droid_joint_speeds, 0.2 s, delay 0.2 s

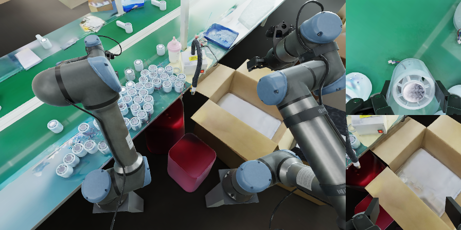R joints -73 -55 -112 -77 83 15, 375 -363 405, 45 0 -90, 0 -100 0, 87. L joints -73 -120 -93 -57 90 26, 650 372 55, 0 0 -100, -17 -99 0, 62. Camera -144 19 954, 51 -3 -86, -6 -100 0

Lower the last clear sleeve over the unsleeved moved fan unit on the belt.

[0.00, 0.00, 0.00, 0.00, 0.00, 0.00, 0.00, 0.00, -0.03, -0.01, 0.04, 0.00, 0.00, 0.48]
